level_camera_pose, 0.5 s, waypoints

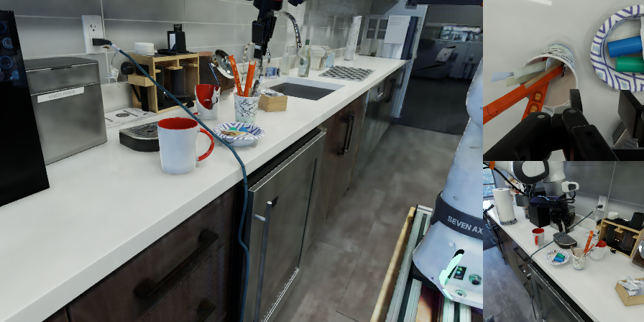R 58 91 963, -7 98 17, -35 14 -93, 36. Camera 338, 2 40 91, 100 -6 0
R514523491493598517465514407036

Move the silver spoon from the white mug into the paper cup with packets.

R515522490494598517465514407036
